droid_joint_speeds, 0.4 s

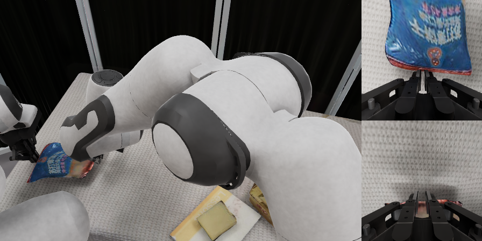R joints 49 38 6 -106 11 155 89, 389 322 56, 0 26 -97, -100 2 0, 13. L joints 43 13 -4 -146 -16 154 86, 349 517 47, 4 -14 -99, -98 -22 -1, 6. Camera -120 -48 819, 67 16 -72, 23 -97 0

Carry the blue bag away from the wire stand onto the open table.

[0.07, 0.07, -0.04, 0.11, -0.03, -0.04, 0.09, 0.85, 0.03, 0.06, 0.03, 0.08, 0.03, -0.03, 0.06, 0.92]
